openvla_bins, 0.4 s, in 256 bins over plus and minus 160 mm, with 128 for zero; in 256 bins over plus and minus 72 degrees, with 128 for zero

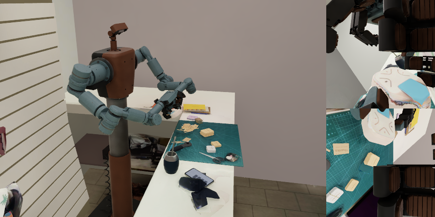R 77 -9 1882, 48 75 45, -77 61 -21, 114, tips -77 -53 121, -110 -180 110, -86 -194 105, -14 -81 61, 6 -92 53. L 76 18 1937, 54 22 -81, -82 35 -45, 48, tips -68 74 106, -87 150 116, -51 131 110, -12 82 61, 8 92 53. Camera 855, 0 -94 -34

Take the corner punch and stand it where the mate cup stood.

131 138 131 127 128 129 182 128 125 127 131 134 131 131 134 131 128 128 128 128 128 128 128 128 128 128 128 128 73 128 128 128 128 128 128 128 128 128 128 128 128 128 128 128
